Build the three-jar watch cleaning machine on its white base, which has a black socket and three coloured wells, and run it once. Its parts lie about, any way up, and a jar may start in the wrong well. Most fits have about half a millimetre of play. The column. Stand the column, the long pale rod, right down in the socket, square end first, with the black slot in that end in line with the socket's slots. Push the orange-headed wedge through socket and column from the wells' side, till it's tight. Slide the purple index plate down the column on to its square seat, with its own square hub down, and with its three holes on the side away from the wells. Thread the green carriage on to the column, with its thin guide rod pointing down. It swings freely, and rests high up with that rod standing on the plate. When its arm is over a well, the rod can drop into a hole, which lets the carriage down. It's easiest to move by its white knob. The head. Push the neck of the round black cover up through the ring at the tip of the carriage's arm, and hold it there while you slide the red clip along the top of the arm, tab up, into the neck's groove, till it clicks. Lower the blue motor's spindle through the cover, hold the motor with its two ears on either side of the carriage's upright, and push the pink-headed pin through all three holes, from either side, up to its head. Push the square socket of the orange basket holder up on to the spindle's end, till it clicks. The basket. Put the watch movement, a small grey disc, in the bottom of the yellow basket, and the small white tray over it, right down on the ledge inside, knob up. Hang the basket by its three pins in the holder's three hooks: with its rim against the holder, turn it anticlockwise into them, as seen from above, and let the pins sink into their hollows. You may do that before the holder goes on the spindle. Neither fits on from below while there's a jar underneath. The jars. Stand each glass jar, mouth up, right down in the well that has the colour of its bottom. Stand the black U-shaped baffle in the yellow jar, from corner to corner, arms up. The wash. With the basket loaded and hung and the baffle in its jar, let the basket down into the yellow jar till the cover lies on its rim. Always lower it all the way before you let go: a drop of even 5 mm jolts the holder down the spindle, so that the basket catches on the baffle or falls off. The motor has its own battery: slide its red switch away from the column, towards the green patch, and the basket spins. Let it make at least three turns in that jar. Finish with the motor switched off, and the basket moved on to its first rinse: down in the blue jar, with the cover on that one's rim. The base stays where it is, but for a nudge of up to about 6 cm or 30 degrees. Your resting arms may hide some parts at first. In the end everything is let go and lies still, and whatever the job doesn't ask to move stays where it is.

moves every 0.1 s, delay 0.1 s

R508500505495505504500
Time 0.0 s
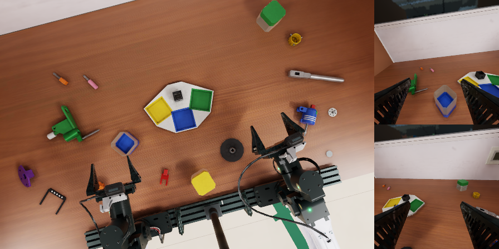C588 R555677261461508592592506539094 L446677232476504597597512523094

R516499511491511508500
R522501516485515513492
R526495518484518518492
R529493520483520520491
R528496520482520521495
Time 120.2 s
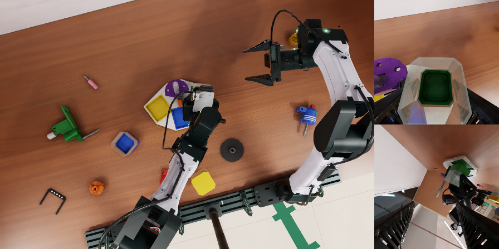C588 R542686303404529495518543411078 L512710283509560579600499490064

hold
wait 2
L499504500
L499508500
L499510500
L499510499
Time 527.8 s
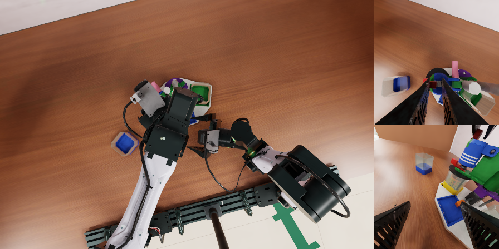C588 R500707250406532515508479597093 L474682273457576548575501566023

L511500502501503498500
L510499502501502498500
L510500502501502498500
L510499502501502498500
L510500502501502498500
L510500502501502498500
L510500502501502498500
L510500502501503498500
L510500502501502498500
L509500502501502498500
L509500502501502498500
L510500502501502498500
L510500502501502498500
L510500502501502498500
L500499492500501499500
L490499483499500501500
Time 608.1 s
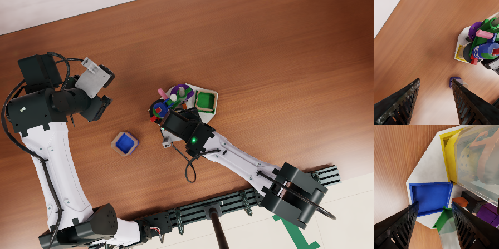C588 R501719261491595531470468590061 L441674278522593530580500440060

R501501497498499500509
R501501497498499500508
R501501497498499500508
R501501497498499500514
R501501497498499500514
R501501497498499500514
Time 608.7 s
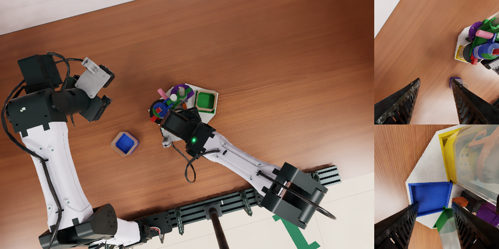C588 R501719261491595531471468590062 L441674278522593530580500440060

R501501497498498500514
R500501497498498501513
R501501497498498501513
R501501497498498500513
R501501497498498500513
R501501497498498500513
R501501497498498500513
R501501497498498500513
R501501497498498500513
R500501497499498501513
R500501497499498501513
R501501497498498500513
R501501497498498500513
R500501497499498500513
R500501497499498500513
R501501497498498500513
R501501497498499500513
R499499499499499500484 L497504491507500495509
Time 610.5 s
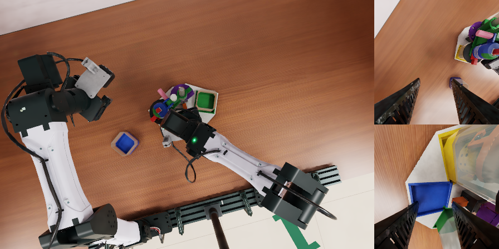C588 R501719261490595531471468590063 L441674278522593530580500440060

R497497501500499501484 L494509483514500491509
R496496502501499501489 L492517468518499485516
R495495505502501502500 L494513464524500482512
R492482506504503504500 L497514463526502479518
R489470506505504505500 L500518464527503477513
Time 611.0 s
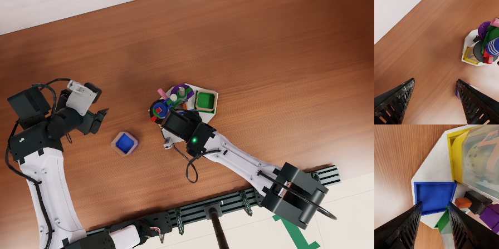C588 R502719260491596528467471590048 L433684272529581552585503447083

R490459504506504505500 L502523467526504476508
R490449504507505506500 L505525469524504475500
R484441503506508511500 L508515475521505479500
R480436501505510514500 L509508481519505482500
R474428503504518520506 L509503487515505487500
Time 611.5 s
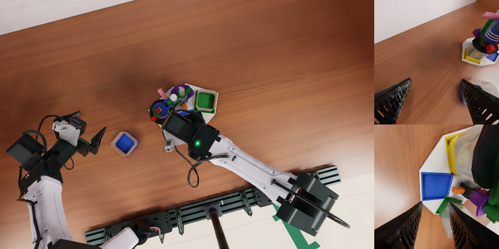C588 R504709257493596527469472591048 L426696261543553573587498451093

R471422504503525524506 L507501490512504490500
R468417505502529527505 L508499493508504493500
R469416504501532529500 L509499494505503495500
R470423505501533529500 L510500495503503496500
R472431506501534528500 L509501495502502497500
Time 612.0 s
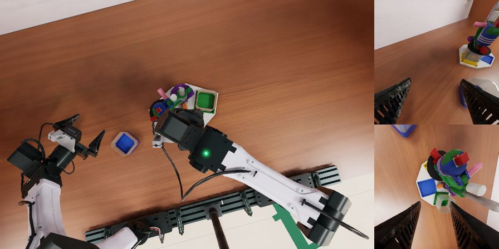C588 R496683258480593531501468595055 L426696259548541578586497449093

R473444505500534528500 L509501495502502497500
R473454505500534529500 L509502495501502497500
R476477503498535527500 L508502495501502497500
R480491503498536525500 L508502495501502497500
R483505503497536522500 L508502495501502497500
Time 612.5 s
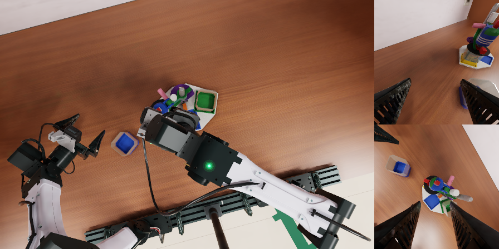C588 R485670259465585538542478588055 L426696260548540578586497448093

R485514504496536520500 L508502495501502497500
R486509506498532518500 L508502495501502497500
R489507507499528516500 L508502495501502497500
R490504509500521512500 L508502495
R491503510500515510500 L507502495
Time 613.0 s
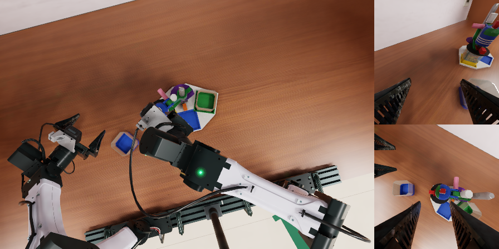C588 R479674259460579546571495570055 L426696260549539578585497448093

R493500509501511507500 L507503495
R496501507501508503500 L507503495
R498501506502507502500 L507503495
R497501507502507502500 L506502496
R498501507502506501500 L506502496
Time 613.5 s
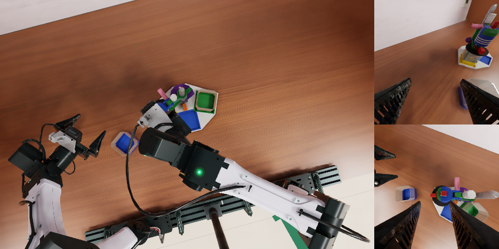C588 R477675260459578547575500566055 L426696259549538578585497448093

R497500507502506501500 L506502496
R497500507502506502500 L506502496
R497499507502506502500 L506502496
R498499506502506502500 L506502496
R497499506502506502500 L504501497
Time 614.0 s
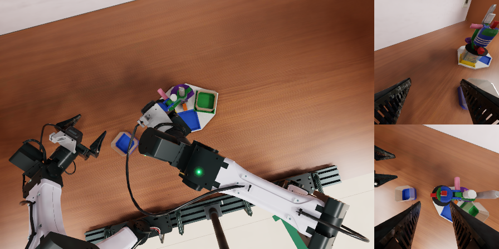C588 R477675260459578547575500566055 L427697259550538578585496447093

R498499506502506502500 L503500498
R497499507503506502500 L501500499
R498499507503506501500
R497499508503508502500
R496498510504509503500
R496498510504509502500
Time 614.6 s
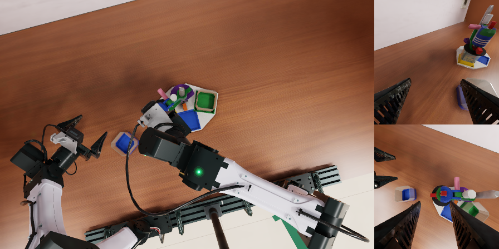C588 R477675261459578548576500565055 L428697259551537578585496447093

R496499509504508502500
R497498506503505502500
R497497502502503501500
R497497502502503501500
R497497503502503502500
R497497503502503502500
R497497503502503502500
R497497503502503502500
R497497503502503502500
R497496503502503502500
R496496503502503502500
R497496503502503502500
R497496503502503502500
R497496503502503502500
R497496503502503502500
R497496503502503502500
R496495504502503502500
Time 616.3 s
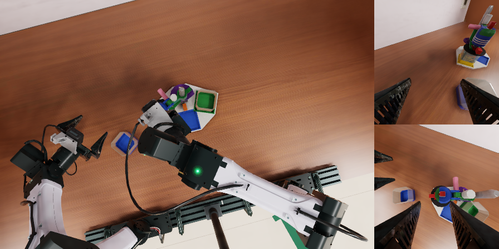C588 R478676261460578549577499564055 L428697258551537578585496447093

R496495504502504502500
R496495504502504502500
R496495503502503502500
R497497502
R498498501501501500500
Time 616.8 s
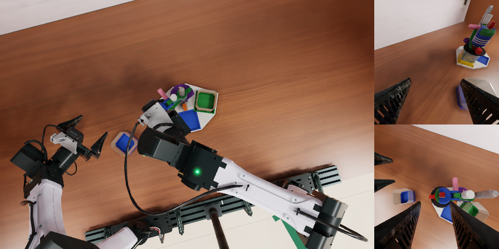C588 R477675262460577550578500562055 L428697258551537578585496447093

hold
R499499501
R499499502
R499499502
R499499501
R499499501
R499499501
R499499502
R499499501
R499499502
R499499502
R499499502
R499499502
R496503506
R493506510500500501500
R491509512
R491508512501499501500
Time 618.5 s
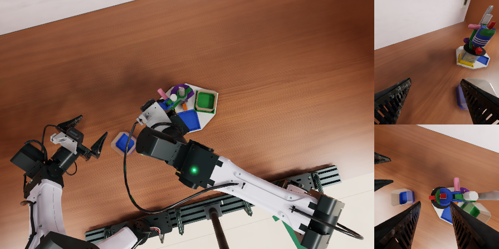C588 R476677262461577550578499562055 L428697258551537578585496447093

R493508510
R494509510
R496505508
R498502506
R499500505
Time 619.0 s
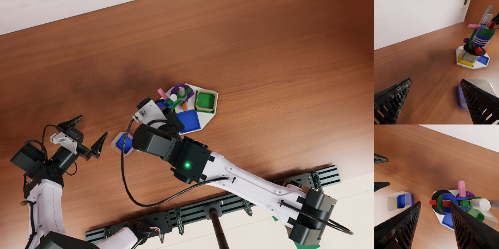C588 R473681264461577551578498563055 L428697258551537578585496447093

R499499505
R499499505
R499499505
R499499505
R499499505
R499499505
R499499505
R499499504
R499499502
R498499500
R499499500
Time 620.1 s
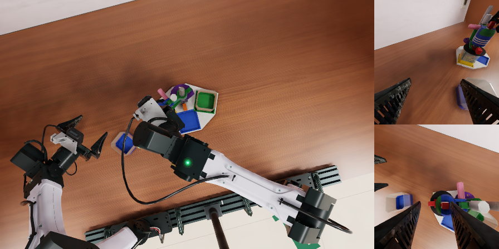C588 R474681265461577551578498563055 L428697258551537578585496447093

hold
R499499500500500500460
R500499500500501500460
R499499499500500500478
R496498497
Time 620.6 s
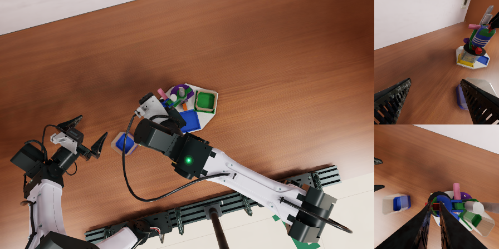C588 R475681267462576552579497561015 L428697258551537578585496447094

R496498496
R496498495
R496498495
R495498495
R495498495
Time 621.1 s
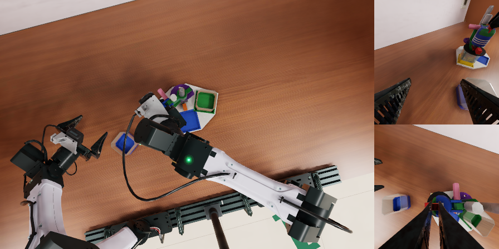C588 R475681267462576552579498561012 L428697258551537578585496447094

R496498495
R495498495
R496498495
R495498495
R496498495
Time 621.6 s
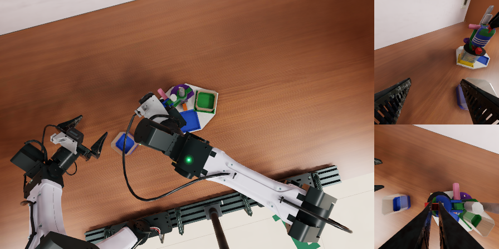C588 R475681267462576552579498561012 L428697258551537578585496447094

R495498495
R495498495
R495498495
R495498495
R495498495
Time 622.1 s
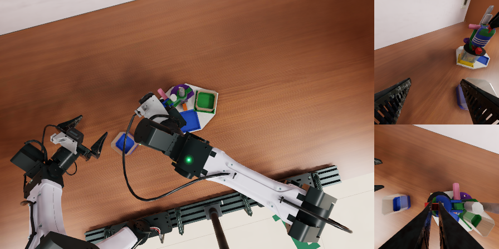C588 R475681267462576552579498561012 L428697258551537578585496447094

R496498495
R496498496
R496498496
R496498496
R497498496
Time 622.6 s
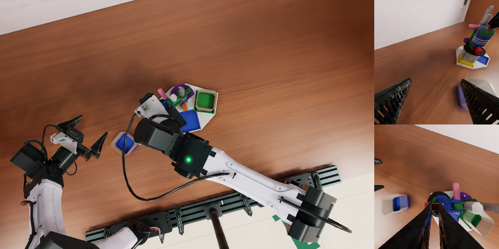C588 R475681267462577552579497561012 L428697258551537578585496447094

R496498496
R496498496
R497498496
R497498496
R496498496
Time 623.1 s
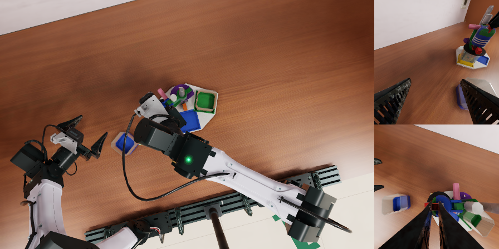C588 R475681267462577552579497561012 L428697258551537578585496447094

R497498496
R496498496
R496498496
R496498496
R496498496
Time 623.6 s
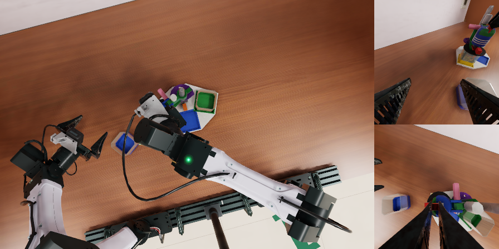C588 R475681267462577552579497561012 L428697258551537578585496447094

R496498496
R497498496
R497498496
R497498497
R497498497
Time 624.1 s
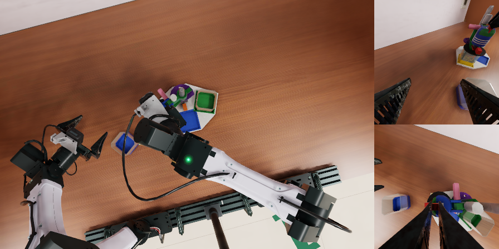C588 R475681267462577552579497561012 L428697258551537578585496447094

R497498497
R497498497
R497498497
R497498497
R497498497
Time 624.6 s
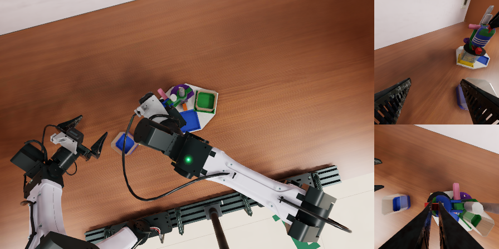C588 R475681267462577552579497561012 L428697258551537578585496447094

R497498497
R497498497
R497498497
R498499497
R498499498
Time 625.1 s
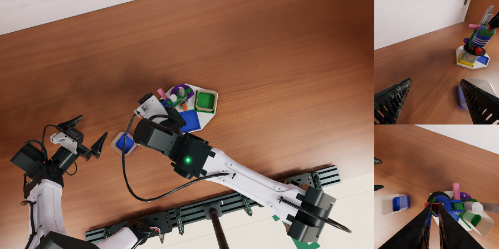C588 R475681267463577552579497561012 L428697258551537578585496447094

R498499498
R498498498
R498498498
R498499498
R498498498
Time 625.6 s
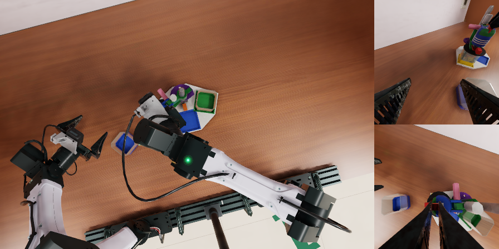C588 R475681267463577552579497561012 L428697258551537578585496447094

R498499498
R498499498
R498499498
R498499498
R498499498
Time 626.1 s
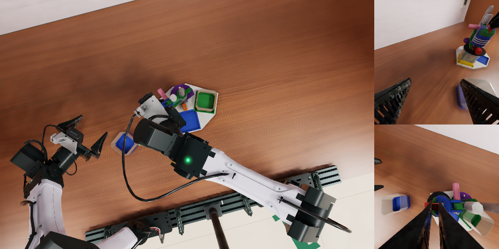C588 R475681267463577552579497561012 L428697258551537578585496447094

R498499498
R498499498
R498499498
R498499498
R498499498
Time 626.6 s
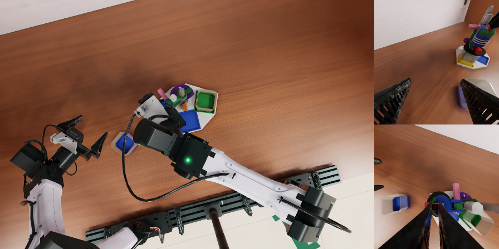C588 R475681267463577552579497561012 L428697258551537578585496447094

R498499498
R498499498
R498499498
R498499498
R498499498
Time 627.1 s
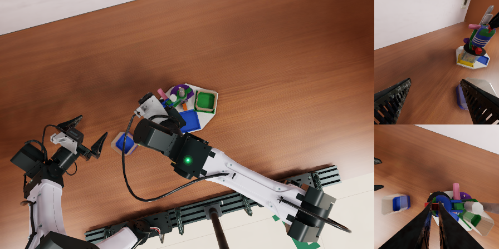C588 R475681267463577552579497561012 L428697258551537578585496447094

R499499498
hold
hold
hold
hold
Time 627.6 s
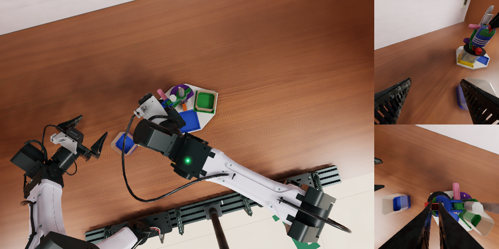C588 R475681267463577552579497561012 L428697258551537578585496447094

hold
hold
hold
hold
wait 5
R502501501500501500540
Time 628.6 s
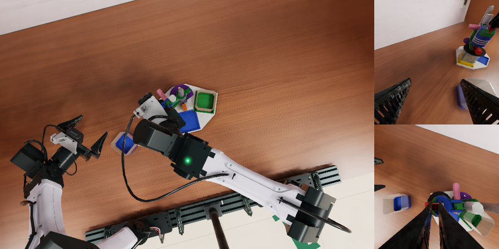C588 R474681267462577552579497561012 L428697258551537578585496447094

R503502502500501500540
R509503507501503498521
R515503514502506496500
R515503515502506496500
R516503515502506496500
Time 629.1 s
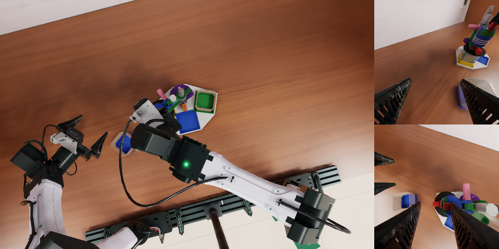C588 R471681263457576548576502565054 L428697258551537578585496447094

R522503517502506496500
R528502520502506496500
R530502521502506496500
R532503523502506496500
R529503524503507495500
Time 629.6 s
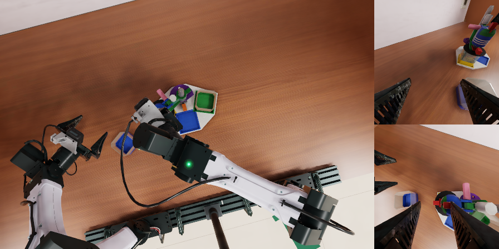C588 R471680263455576546574504567054 L428697258551537578585496447094

R527504526504508494500
R527506526505509494500
R527506527505509493500
R527507526505509493500
R528507525504510493500
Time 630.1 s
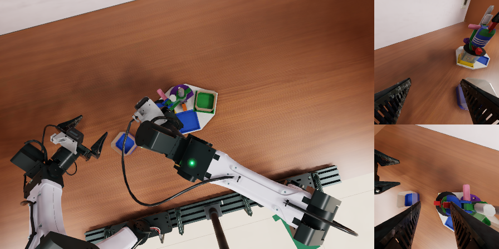C588 R471679263452576545573506568054 L428697258551537578585496447094

R528507525504510493500
R528507525504510493500
R528507525504510493500
R528507525504510493500
R528507525504510493500
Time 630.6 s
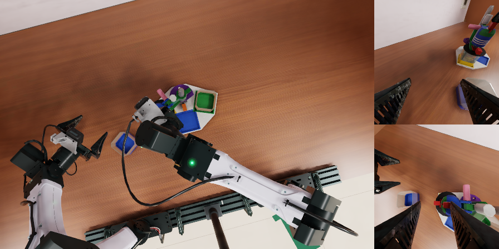C588 R471679263452576544573506568054 L428697258551537578585496447094

R525506522504509493500
R518504515505507495500
R511502510505505496500
R509501508504504497500
R508500508504504497500
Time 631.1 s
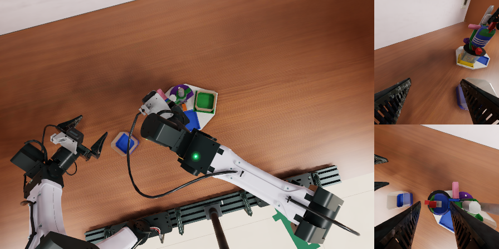C588 R476681267457577547576503565054 L428697258551537578585496447094

R507500508504504498500
R507500508504504498500
R507500508504504498500
R507500508504504498500
R507499508504504498500
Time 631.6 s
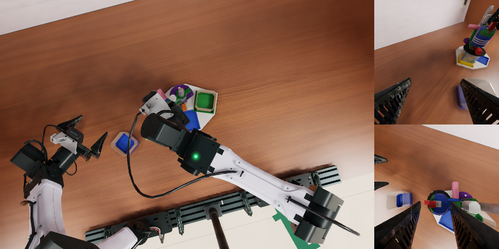C588 R476681267457577547576503565054 L428697258551537578585496447094

R507499508504504498500
R507499508504504498500
R507499508504504498500
R507499508504504498500
R510499510505505497500
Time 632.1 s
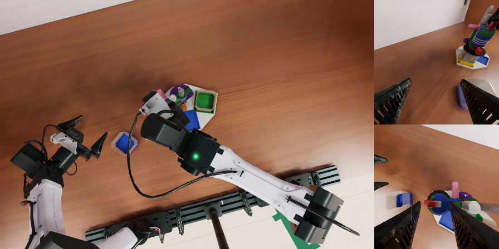C588 R476681267458577547576502565054 L428697258551537578585496447094

R511499512506505496500
R508499510504504497500
R506499507503503498500
R502500502501501500500
R499500499499500501500
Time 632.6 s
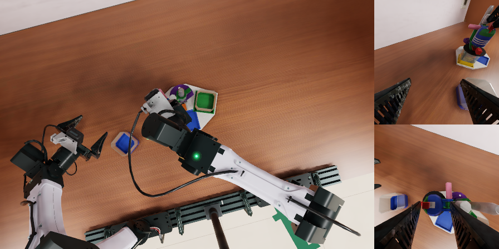C588 R478681269461576552578498562054 L428697258551537578585496447094

R499501499
hold
hold
hold
hold
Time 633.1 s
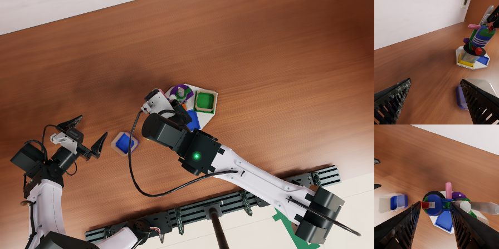C588 R478681269461576552578498562054 L428697258551537578585496447094

hold
hold
hold
hold
hold
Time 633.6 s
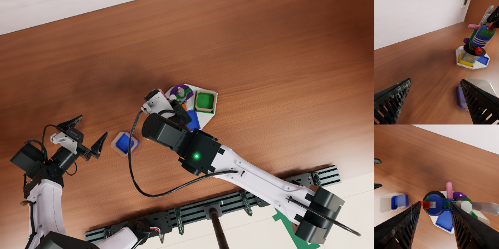C588 R478681269460576551578499563054 L428697258551537578585496447094

hold
hold
hold
hold
hold
